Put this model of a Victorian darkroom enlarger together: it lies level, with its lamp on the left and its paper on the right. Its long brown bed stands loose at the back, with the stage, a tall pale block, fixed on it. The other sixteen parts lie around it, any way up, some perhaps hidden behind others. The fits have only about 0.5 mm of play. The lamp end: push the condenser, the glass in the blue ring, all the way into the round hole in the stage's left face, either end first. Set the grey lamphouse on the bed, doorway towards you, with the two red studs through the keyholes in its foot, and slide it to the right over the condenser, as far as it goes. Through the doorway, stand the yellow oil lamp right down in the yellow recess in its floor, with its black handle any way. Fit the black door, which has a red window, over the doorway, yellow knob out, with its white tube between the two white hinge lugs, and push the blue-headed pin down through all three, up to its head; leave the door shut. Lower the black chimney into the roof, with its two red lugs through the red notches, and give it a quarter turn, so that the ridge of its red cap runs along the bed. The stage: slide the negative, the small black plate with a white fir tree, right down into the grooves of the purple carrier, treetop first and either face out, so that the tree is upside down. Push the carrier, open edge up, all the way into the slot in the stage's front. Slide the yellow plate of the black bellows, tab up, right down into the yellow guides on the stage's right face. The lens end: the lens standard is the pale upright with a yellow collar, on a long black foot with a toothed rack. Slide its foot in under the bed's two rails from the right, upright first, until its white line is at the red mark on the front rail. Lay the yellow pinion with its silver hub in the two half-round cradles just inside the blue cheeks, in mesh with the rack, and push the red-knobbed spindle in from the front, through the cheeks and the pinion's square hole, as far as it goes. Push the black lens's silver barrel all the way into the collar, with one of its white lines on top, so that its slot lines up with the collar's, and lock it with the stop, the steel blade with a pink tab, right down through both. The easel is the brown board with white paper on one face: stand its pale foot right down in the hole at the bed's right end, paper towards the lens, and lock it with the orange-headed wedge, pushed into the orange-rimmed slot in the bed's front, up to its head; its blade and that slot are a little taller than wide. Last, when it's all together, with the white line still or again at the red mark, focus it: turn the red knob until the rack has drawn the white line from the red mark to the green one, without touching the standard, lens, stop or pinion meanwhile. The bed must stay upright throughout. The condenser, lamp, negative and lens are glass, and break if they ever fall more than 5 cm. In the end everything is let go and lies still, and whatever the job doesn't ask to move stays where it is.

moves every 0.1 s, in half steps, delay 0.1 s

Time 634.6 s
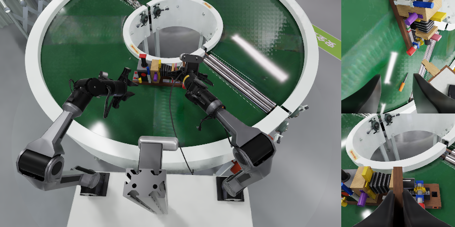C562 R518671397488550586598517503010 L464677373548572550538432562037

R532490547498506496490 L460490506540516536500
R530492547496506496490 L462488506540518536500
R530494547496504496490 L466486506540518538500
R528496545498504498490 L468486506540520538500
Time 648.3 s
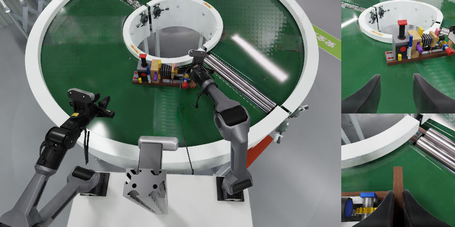C562 R535704424507569572600499490010 L440662355528539588596499471037

R500500500500500502490
hold
R502500500500502500518
R502502500500502500518
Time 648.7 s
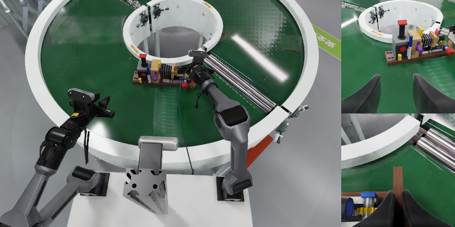C562 R535704424507568573600500491012 L440662355528539588596499471037

R502500500500502502513
R498494500
R494490502
R494490502
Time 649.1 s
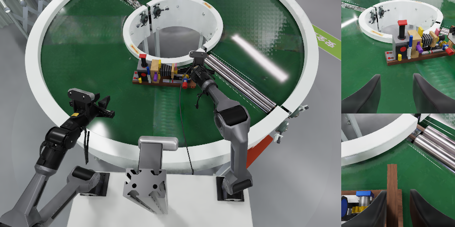C562 R536705424508569572599499490026 L440662355528539588596499471037

R494490502
R494492502
R494492502
R496494500
R496494500
R496496500
R496496500
hold
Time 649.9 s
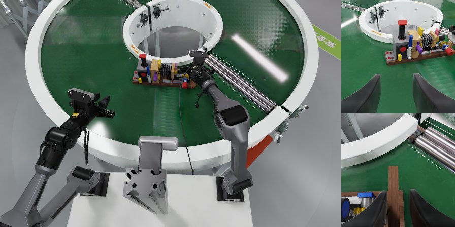C562 R536704424508569572599500490026 L440662355528539588596499471037

hold
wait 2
R499490488
R499480478
R498466458
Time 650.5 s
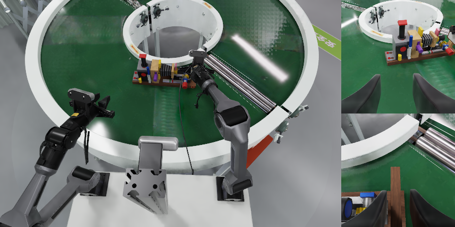C562 R535703423507568573599500490026 L440662355528539588596499471037

R499460444
R503452434494500496500
R507448432492498494500
R527482435477492487500
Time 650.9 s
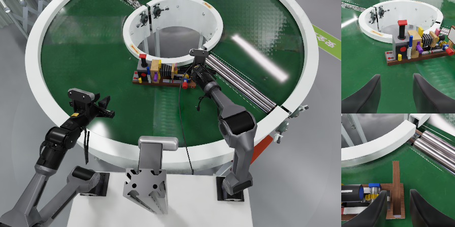C562 R535693415507568573599501490026 L440662355528539588596499471037

R547518442467486480500
R561554445459484478500
R568570447457484480500
R554562457465486486500
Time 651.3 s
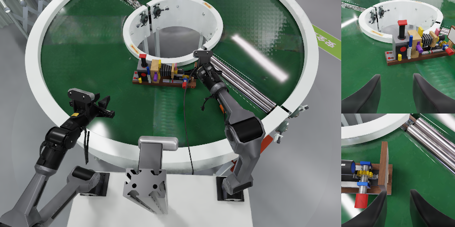C562 R541691405508577563600493496026 L440662355528539588596499471037

R552562457467486490500
R554564453466486492500
R554564453466486494500
R556566449464486498500
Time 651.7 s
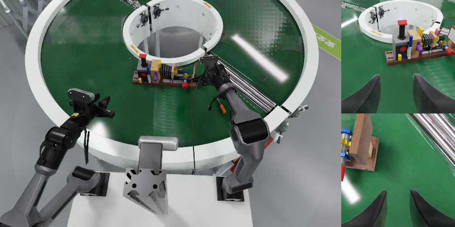C562 R549697399507586551599488505026 L440662355528539588596499471037

R555570443464486500500
R553570441464486502500
R553572437464486506500
R551570434464486510500
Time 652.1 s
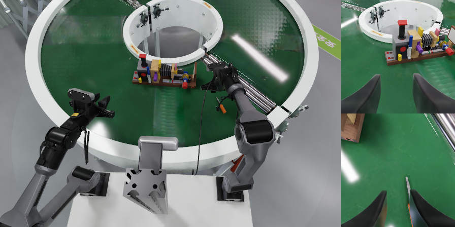C562 R559704391504592538598490514026 L440662355528539588596499471037

R547568434465486512500
R530556449470490509500
R522554455475492511505
R518554457477492513505
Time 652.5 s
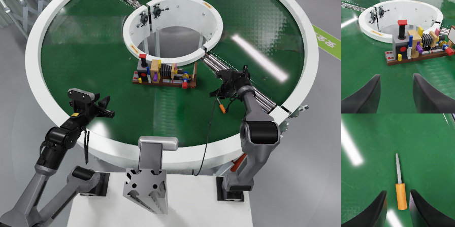C562 R567709384499596527598495521028 L440662355528539588596499471037

R518556455477494513500
R512552457477494513500
R506548462479496513500
R500544466480496511500
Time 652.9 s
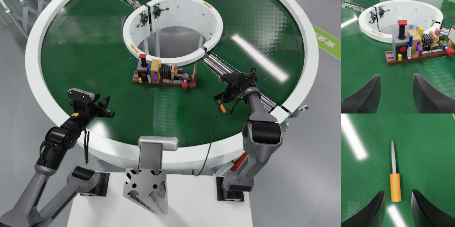C562 R571712381495597523597499525031 L440662355528539588596499471037

R499546472480496511500
R499548474480498511500
R499552476480498511500
R499554476480498511500
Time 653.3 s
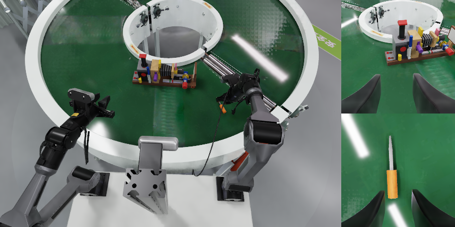C562 R573713380493597522596501527031 L440662355528539588596499471037

R495552476480498511500
R493548478482500511500
R489544479482500511500
R489540479484500511500
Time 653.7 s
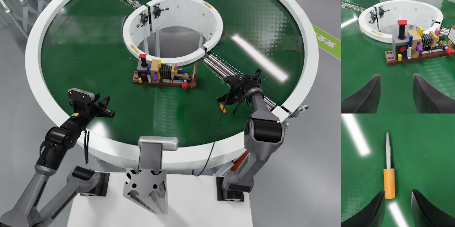C562 R574715380492598520596502528031 L440662355528539588596499471037

R489540479484500509500
R489540479484500509500
R489538479484502509500
R491532480486500507500
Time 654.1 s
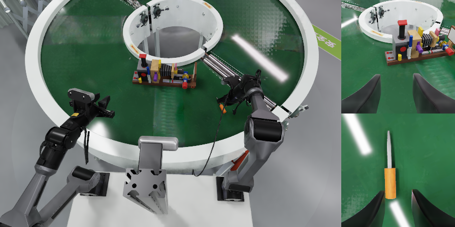C562 R573717379491598518596504528031 L440662355528539588596499471037

R493518486490500504500
R496508490494500502500
R498504494
R500502496
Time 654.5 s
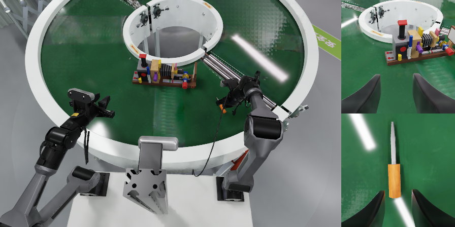C562 R573719377489598514596507527031 L440662355528539588596499471037

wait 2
R504494510504502496500
R511488521508504492500
R524484539515508485500
R537480554523512479500
R549478564533516472500
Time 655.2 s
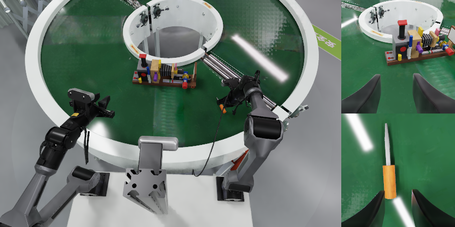C562 R575719379492598516597503525031 L440662355528539588596499471037

R555478567539516470500
R557474563543516470500
R555470557547514472500
R548462550551510474500
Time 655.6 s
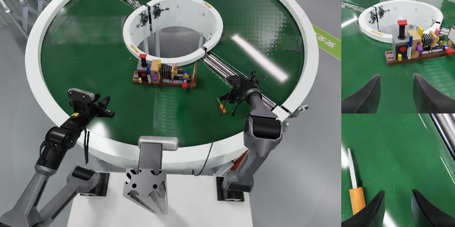C562 R583719387509595531598486515031 L440662355528539588596499471037

R544456546555506477500
R530452535559498481505
R519452525561492487505
R496458504558484497500
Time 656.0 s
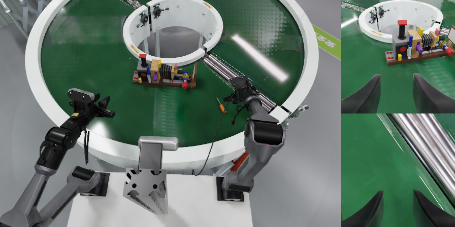C562 R590718389521584550596473506034 L440662355528539588596499471037

R475466489556478505500
R455474476547472514500
R442480469541470520500
R441482475533472522500
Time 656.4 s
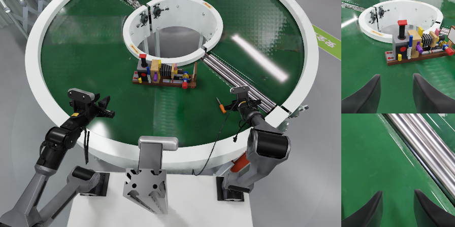C562 R588718382515572568596474506035 L440662355528539588596499471037

R431488473525470527500
R435490477519472525500
R439490479517476525500
R447490486515480521500
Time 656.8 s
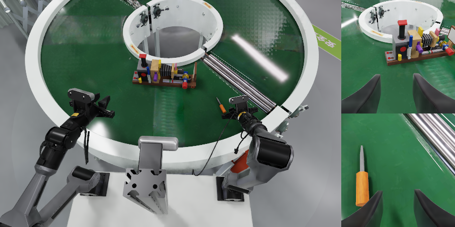C562 R581720375499567575597484516035 L440662355528539588596499471037

R456490492513482521500
R460490496513484521500
R462490498511484521500
R462492500511486520500
